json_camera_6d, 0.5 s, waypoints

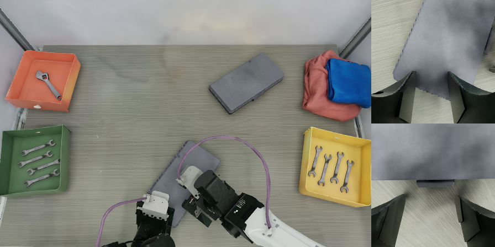R 66 232 812, -36 8 93, 60 -75 29, 72. L -69 235 773, 23 -56 80, 97 23 -12, 45. Camera 863, 0 -37 -93
{"right": {"position": [0.066, 0.232, 0.812], "rotation": [-0.719, -0.658, -0.223, 0.595, -0.749, 0.291], "gripper": 0.072}, "left": {"position": [-0.069, 0.235, 0.773], "rotation": [0.114, -0.796, -0.594, 0.966, 0.229, -0.122], "gripper": 0.045}}

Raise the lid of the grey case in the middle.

{"right": {"position": [0.072, 0.221, 0.776], "rotation": [-0.390, -0.581, -0.715, 0.590, -0.753, 0.291], "gripper": 0.072}, "left": {"position": [-0.072, 0.245, 0.781], "rotation": [0.140, -0.819, -0.557, 0.961, 0.248, -0.123], "gripper": 0.044}}
